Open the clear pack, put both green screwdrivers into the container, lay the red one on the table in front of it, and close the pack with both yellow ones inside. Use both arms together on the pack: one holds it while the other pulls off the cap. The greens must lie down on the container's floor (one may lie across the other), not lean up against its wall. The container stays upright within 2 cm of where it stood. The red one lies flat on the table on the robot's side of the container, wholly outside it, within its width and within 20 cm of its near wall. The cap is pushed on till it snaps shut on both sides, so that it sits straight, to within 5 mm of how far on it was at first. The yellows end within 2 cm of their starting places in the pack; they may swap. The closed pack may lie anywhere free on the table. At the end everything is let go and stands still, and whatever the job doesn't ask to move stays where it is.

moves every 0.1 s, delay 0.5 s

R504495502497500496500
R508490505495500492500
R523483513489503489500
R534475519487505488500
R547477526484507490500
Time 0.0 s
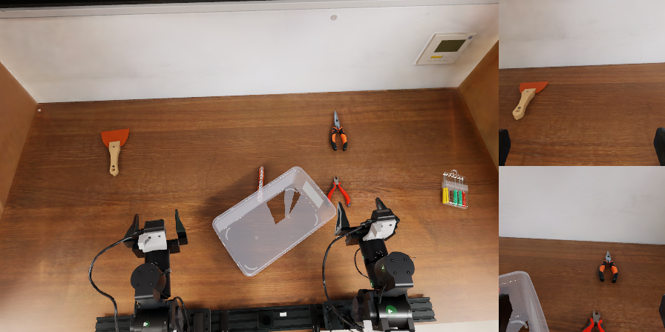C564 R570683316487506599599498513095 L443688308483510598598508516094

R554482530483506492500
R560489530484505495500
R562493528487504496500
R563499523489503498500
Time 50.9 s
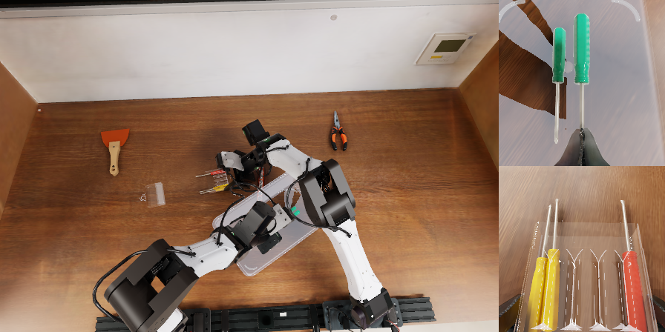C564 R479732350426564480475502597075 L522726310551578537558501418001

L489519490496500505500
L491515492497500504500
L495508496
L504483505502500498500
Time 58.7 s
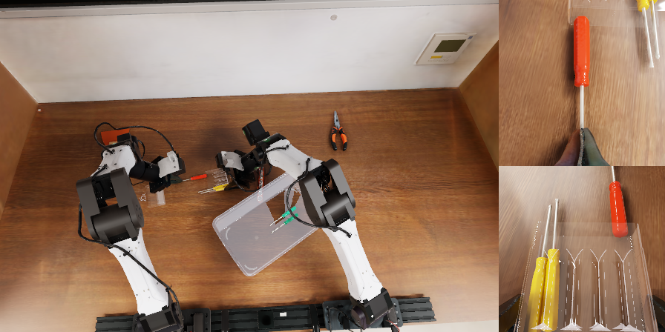C564 R479732351426564480475501597075 L445731348561578511525494403001

L541450455501493505499
L544466449500491505499
L546475447500490504499
L547485446500488504499
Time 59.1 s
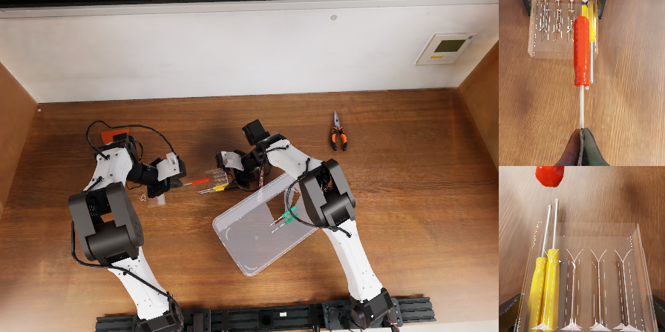C564 R479732351426564480475501597075 L451715338561579510524493403001

L547490447500486504499
L546492448500485503499
L544493450500484503499
L544491452502487500499
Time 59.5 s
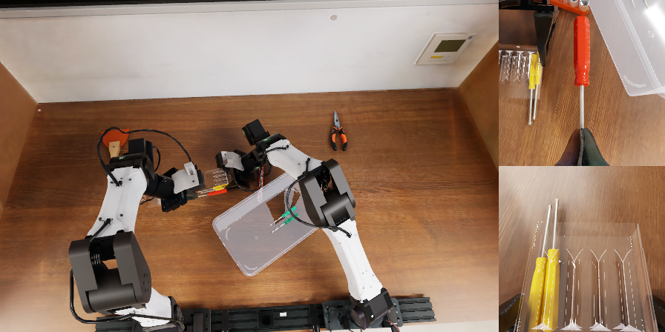C564 R479732351426564480475501597075 L467701321557581511527494404001

L545489453504490498499
L537487461503495496499
L529487469502497495499
L515490486502496496499
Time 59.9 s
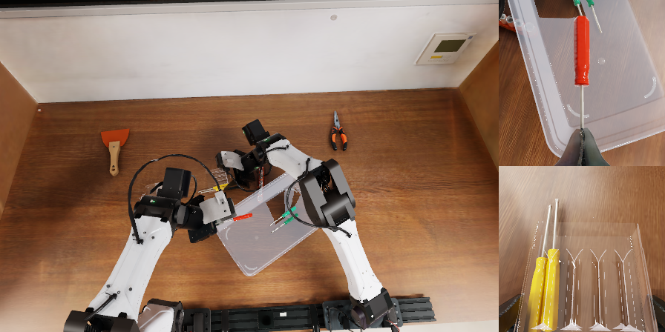C564 R479732351426564480475501597075 L485700303553584514531497405001

L505491495502495497499
L500494502502495499499
L500497502502497499499
L500496502
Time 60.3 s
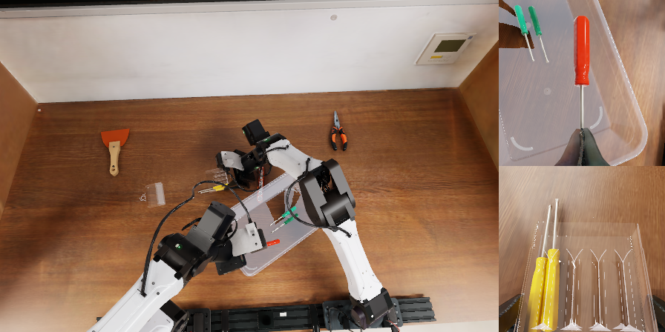C564 R479732351426564480475501597075 L502698286554583516529499404001

L500496501
L501494501503499498499
L500494502503499498499
L501494502503499498499
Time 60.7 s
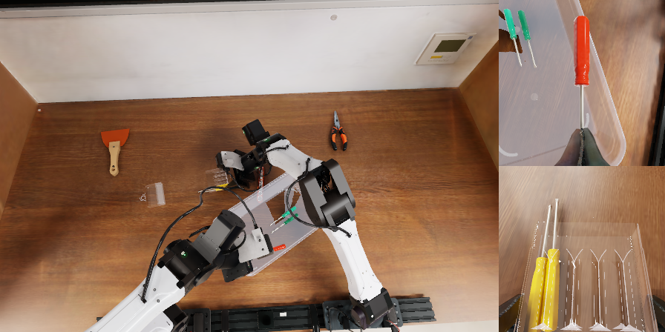C564 R479732351426564480475501597075 L504698284554583516532497405001

L501494502503499498499
L500494501503499499499
L500495500
L500496500
L500498500
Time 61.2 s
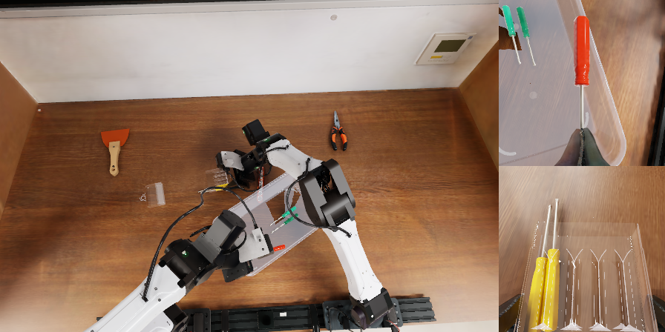C564 R479732351426564480475501597075 L504699284553583515532497405001

hold
hold
hold
L513494501500498498499
